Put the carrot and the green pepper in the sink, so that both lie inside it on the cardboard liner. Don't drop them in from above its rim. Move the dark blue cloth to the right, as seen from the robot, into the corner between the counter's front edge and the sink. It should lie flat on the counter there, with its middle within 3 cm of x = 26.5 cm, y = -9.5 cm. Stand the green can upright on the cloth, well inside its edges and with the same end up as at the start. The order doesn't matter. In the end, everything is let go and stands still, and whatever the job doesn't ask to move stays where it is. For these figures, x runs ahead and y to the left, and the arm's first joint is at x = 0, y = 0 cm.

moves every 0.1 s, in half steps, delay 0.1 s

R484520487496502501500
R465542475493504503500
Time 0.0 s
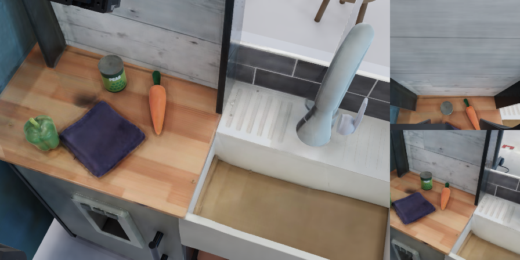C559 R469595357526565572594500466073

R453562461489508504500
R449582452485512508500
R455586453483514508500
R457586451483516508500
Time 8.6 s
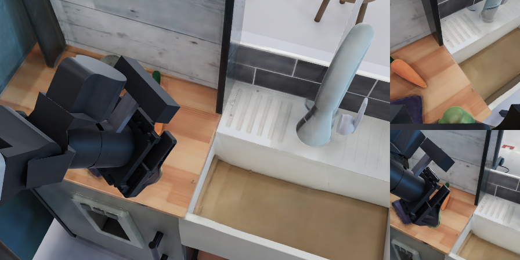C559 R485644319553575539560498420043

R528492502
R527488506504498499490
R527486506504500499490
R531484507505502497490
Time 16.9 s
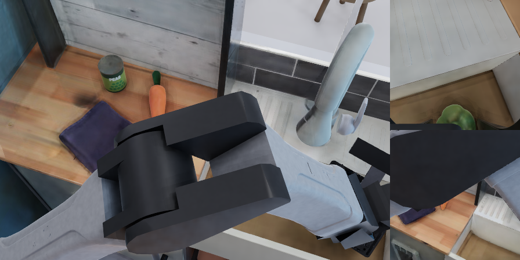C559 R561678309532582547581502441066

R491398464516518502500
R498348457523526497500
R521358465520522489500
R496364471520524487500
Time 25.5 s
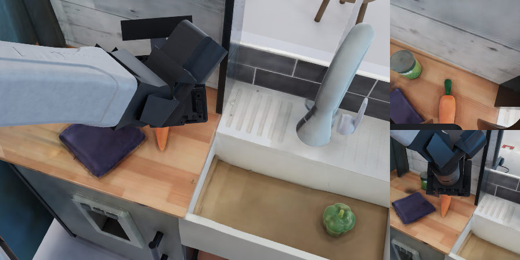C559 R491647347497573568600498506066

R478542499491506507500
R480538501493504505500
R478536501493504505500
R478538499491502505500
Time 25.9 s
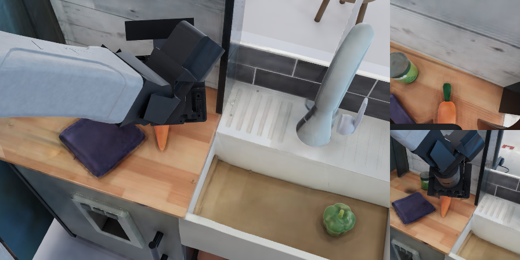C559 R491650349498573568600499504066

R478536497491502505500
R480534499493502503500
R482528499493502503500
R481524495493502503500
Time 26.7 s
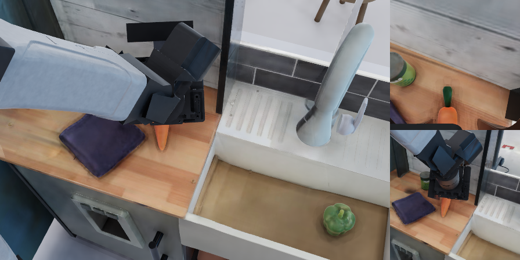C559 R490653351497574567600500504066

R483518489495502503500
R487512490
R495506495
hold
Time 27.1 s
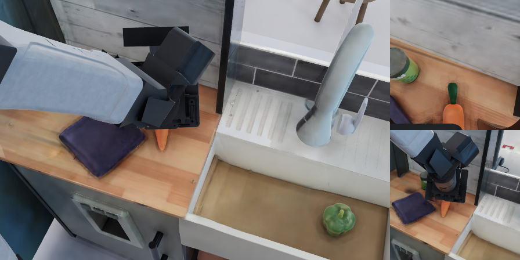C559 R488656350497576565600502503066

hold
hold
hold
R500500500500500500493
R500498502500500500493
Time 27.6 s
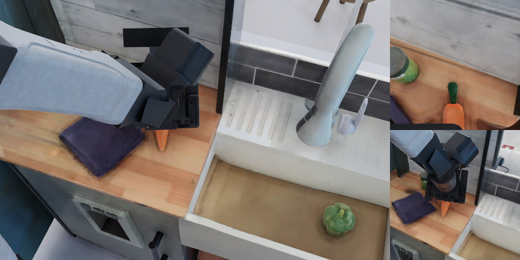C559 R488656350497576565600502503063

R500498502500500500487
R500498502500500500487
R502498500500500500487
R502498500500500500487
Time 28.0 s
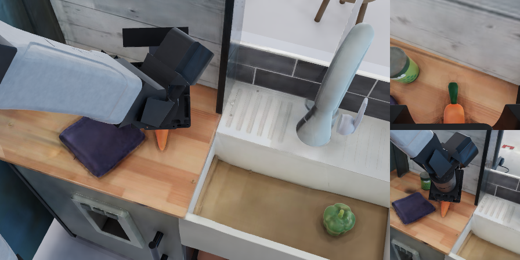C559 R488656350497576565600502503042

R502498500500500498493
R502498500500500498487
R502498500500500500487
R502498500500500500487
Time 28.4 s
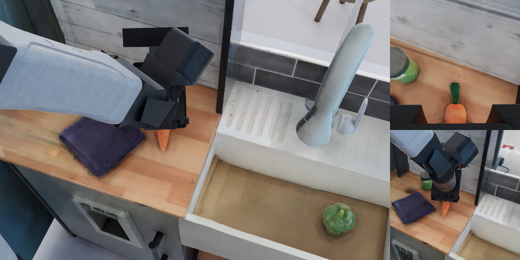C559 R488656350497576565600501503025

R500498502500498500487
R502498502500498500493
R502498502500498500487
R502498502500498498493
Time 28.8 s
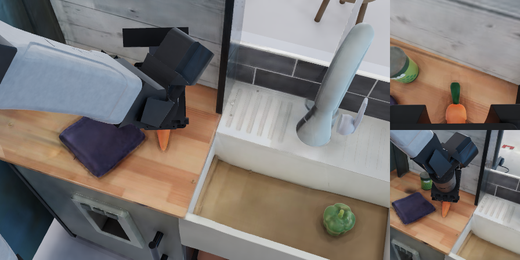C559 R488656350497576565600502503022

R502498502500500498493
R505474493500500500493
R509450483
R531448466503498494490
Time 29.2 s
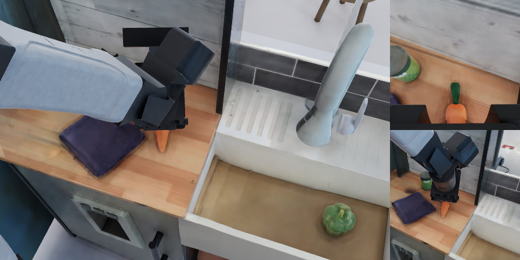C559 R486656348495578562600504503022

R560446463508498485490
R572454464509496481490
R570464462507494481490
R571470458507492481490
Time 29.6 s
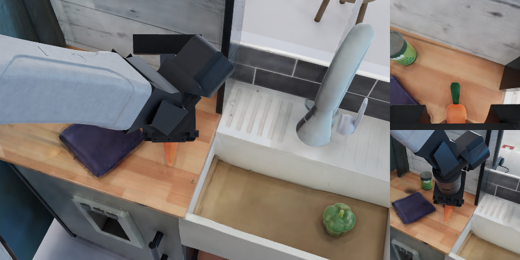C559 R492652340496580560600503502022

R571472458507492481490
R569474460505492481490
R564476465505490482490
R557480468504492484490
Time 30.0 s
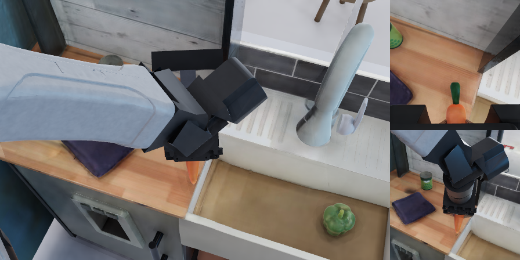C559 R501650331500581559600498503022

R553486472504492486490
R537492483503494490490
R530494486503494492490
R528492488503496494490
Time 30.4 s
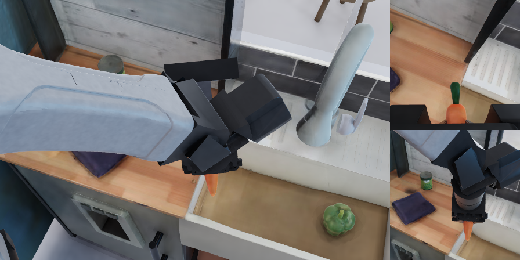C559 R507649326502581559600493506022

R530492488505498495490
R530490490505498493490
R526492490505498495490
R524492489503498494490
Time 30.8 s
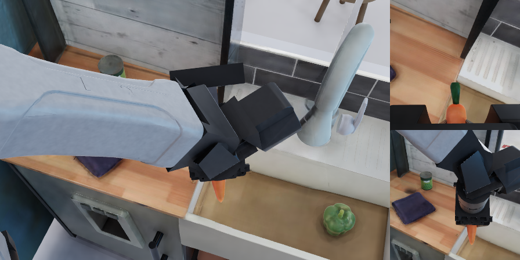C559 R510649324502581558599492507022

R526492490
R524492491
R521492497
R516492500
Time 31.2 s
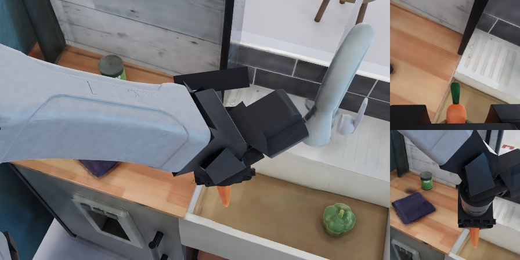C559 R511649322503581558599491508022

R514492502
R512494500
R512494500
R510494501
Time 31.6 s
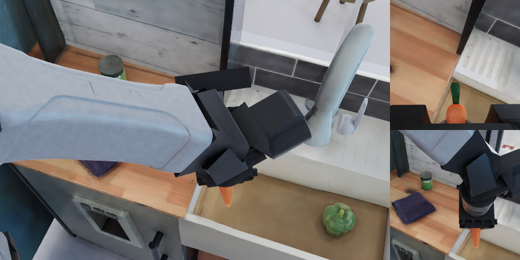C559 R512649322503581558599491508022

R508496501
R504498503
hold
hold
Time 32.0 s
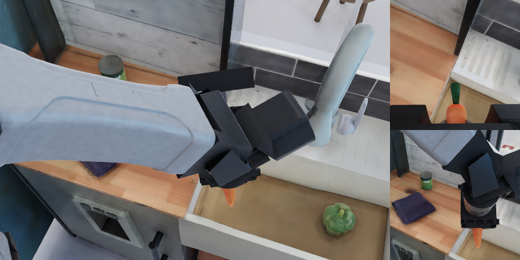C559 R513648322503580559599490508022

hold
R508526499502504502490
R514550498503506505490
R513576492502510510490
R504588488502510514490
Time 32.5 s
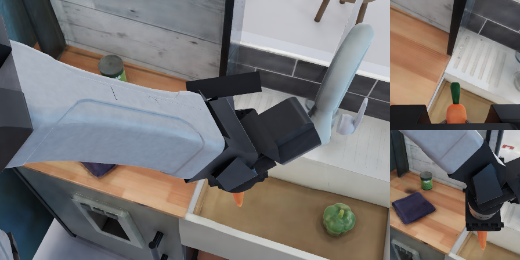C559 R517652323506579561599487506022

R496590487500514516490
R486588488499518518490
R479562489497516518490
R476556486495520518490
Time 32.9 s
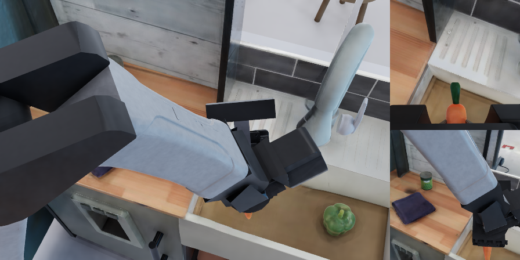C559 R522664322508578562599489500022

R482552487496522514490
R482554485494522515490
R473548480491518517490
R477542480490518513490
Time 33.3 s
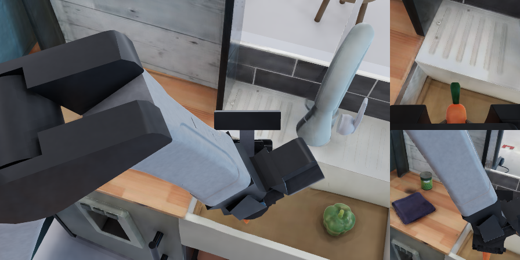C559 R523670323511577562599492492022

R480538483492516511490
R478538483492516511490
R476538484492514511490
R476536484490514511490
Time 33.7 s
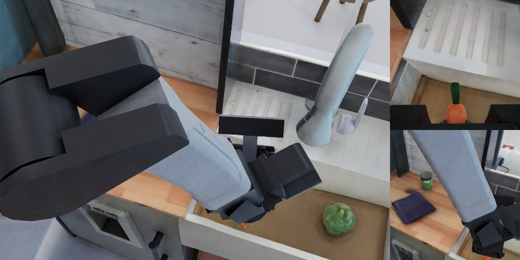C559 R524674322514578561599493486022

R478536485490514511490
R476534484492512511490
R474528486493508509490
R474522488493506509490
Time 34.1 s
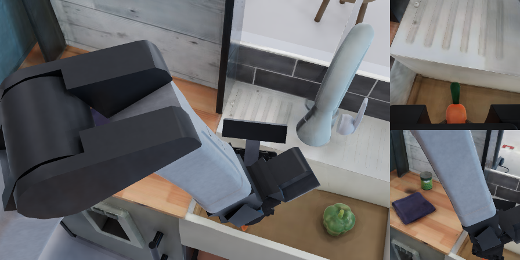C559 R524676322516579560598494482022

R474518488493504507524
R475518490493504507524
R473518490493504507517
R475516490493504507500
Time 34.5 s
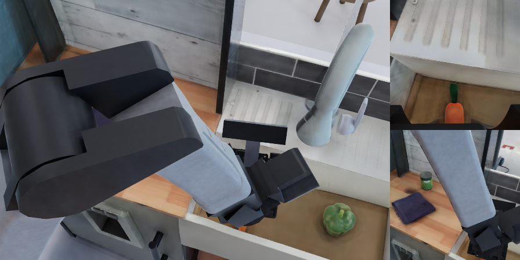C559 R524677321516579559598495481047

R479514491495504507500
R489508494
R492504497
R494502499
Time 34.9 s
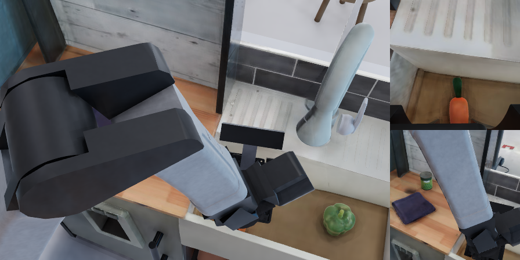C559 R522679320515581557598497479047

R496502501
R496502501
R496500501
hold
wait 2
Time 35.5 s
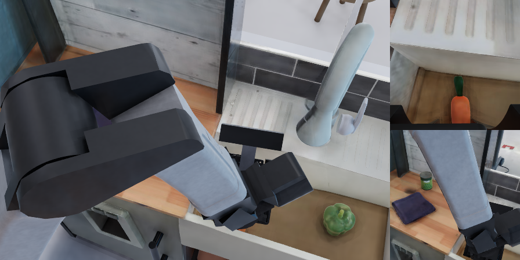C559 R521679319515581557598497478047

hold
R506476501501492494500
R512452502500488490500
R505426507504474486500
R508398515513464484500
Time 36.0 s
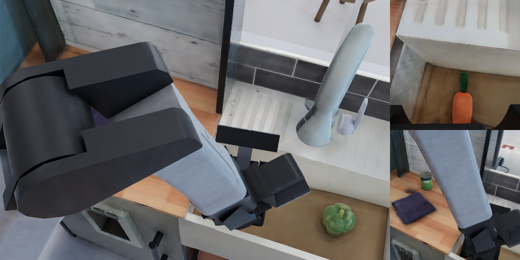C559 R518679319509583555598501482046

R504372517513466482500
R500500500500500500500
R500500500500500500500
R489484482497498506500
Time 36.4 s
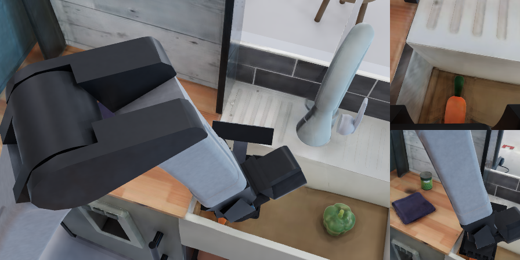C559 R516681321506583555599503484044

R500482488
R504486501503494496500
R504486501503494496500
R509478505509494493500
R515470510515494492500
R518460515520494489500
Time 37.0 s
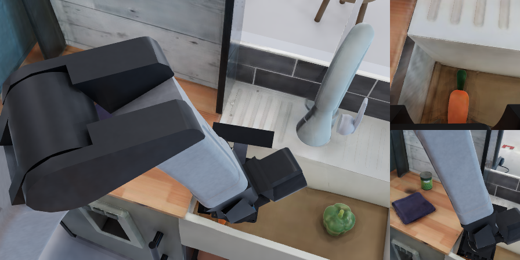C559 R515681319504585553598506484043

R520454517524494487500
R526442516520494485500
R530434513517492482500
R537428508515492480500
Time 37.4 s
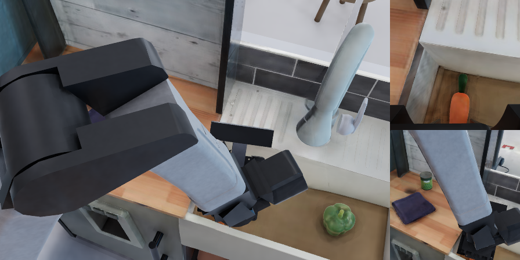C559 R515677321504581558599505486044

R540428504513492478500
R542428502511494477500
R542426502510494475500
R532422503507492479500
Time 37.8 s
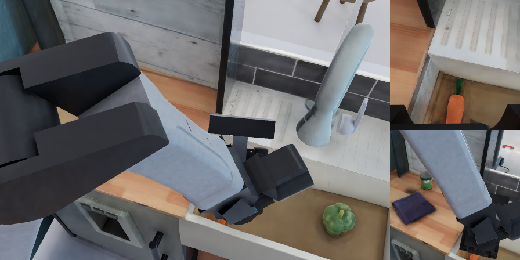C559 R517671321506579561599500489044

R522418499505490481500
R518416501505490481500
R522412501505490479500
R502390502503490480500
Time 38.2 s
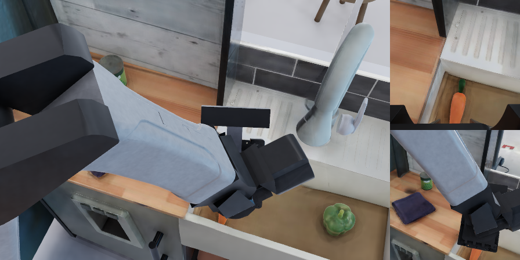C559 R514663320505579561600499493044

R484370502500492484500
R503392507503494480500
R526426514506496477500
R531462509505498482500
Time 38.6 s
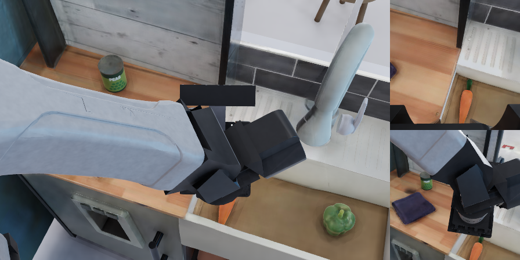C559 R509650319504580560600498496044

R523472506502498486500
R523472506502498488500
R523472506504498488500
R523472508504498488500
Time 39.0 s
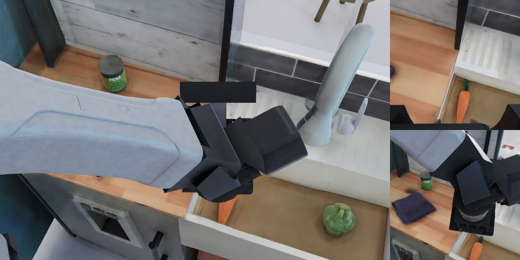C559 R510649319505580560600496496044

R518478505503500490500
R512486504503500494500
R506494501
R504498501
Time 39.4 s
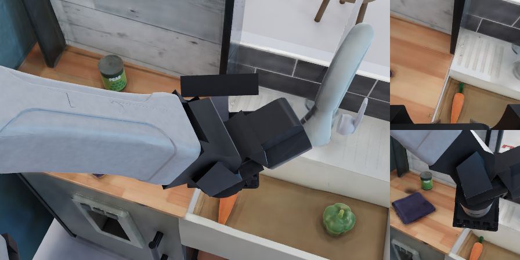C559 R512646319508579561600492497044

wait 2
R475500506500504500500
R450500513500510502500
R417506514497514508509
R394522508495520518509
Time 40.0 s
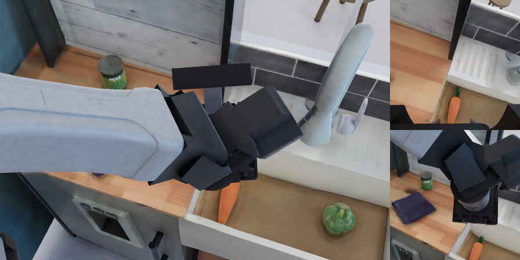C559 R511642322513577563599487496047

R398528503493522519500
R401528499493524521506
R403526502493526519506
R405528500493526519500
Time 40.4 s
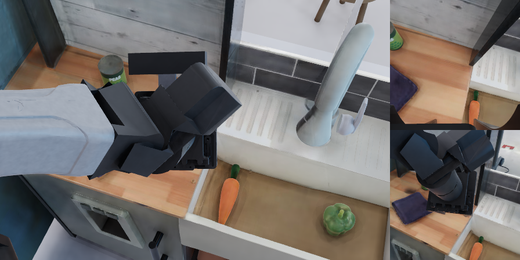C559 R496642326514577562599489491056

R403528498491528519506
R406530496491530519506
R410530495491528517500
R416530493491530517506
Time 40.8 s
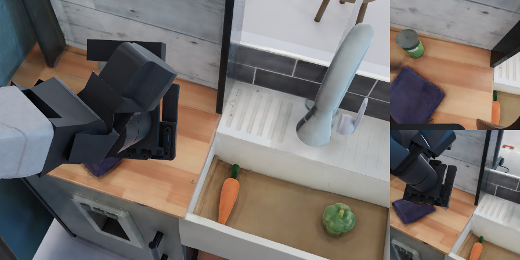C559 R482642330515578561599493485064

R423530490490530515506
R433530488490528513500
R444532485490526513500
R463532480488522510500
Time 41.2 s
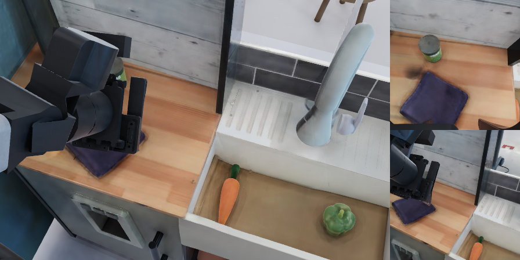C559 R470641333517578560597496478069

R469532479488520510500
R471532477489518508500
R469532477489514508500
R469532477489512508500
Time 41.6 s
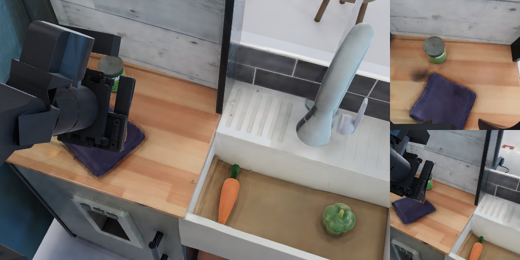C559 R466641334519579559596498472069

R471534475489512508500
R473534476489512508500
R473534476489510508500
R478532474489510506500
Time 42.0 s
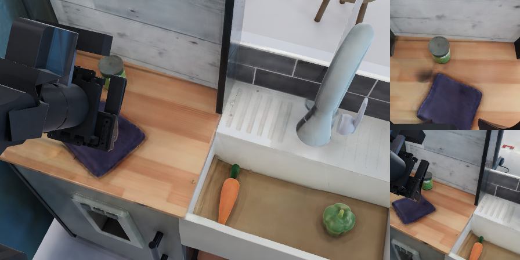C559 R463641335520579558595499469069

R482532473489508506500
R488532472489508504500
R490532472489506504500
R490534472489504506500
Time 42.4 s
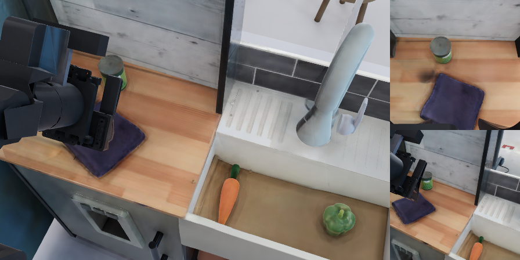C559 R462641335521579558594499467069

R490532474489504506500
R491526478489502504500
R494516489493502503500
R497510493
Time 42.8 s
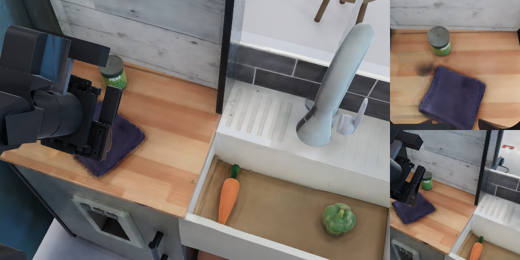C559 R461644332520581555594500466069

R499508496
R500504498
hold
hold
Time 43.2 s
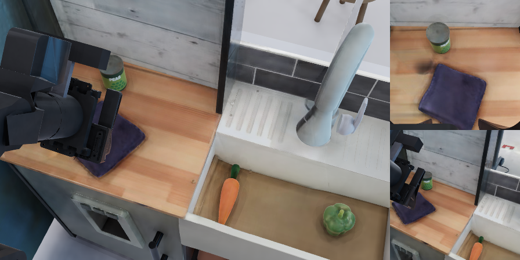C559 R460645331520582553594500465069

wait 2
R507516523
R511532546
R513542548
R510540542
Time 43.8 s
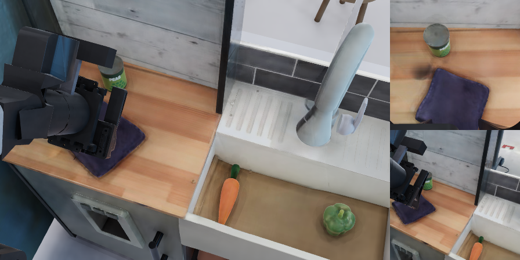C559 R462650335520583553594500465069

R507534531
R505536521
R503524509
R495524491
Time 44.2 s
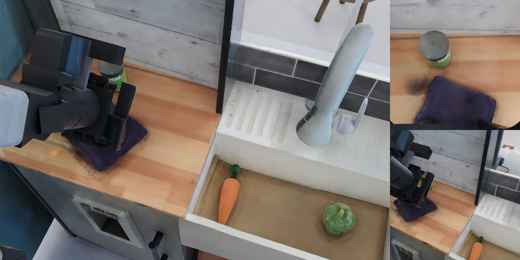C559 R464654342521580556594500465069

R492524485491498503500
R492524485491498503500
R514522474491488503500
R534522465491476503500
R556522454492462501500
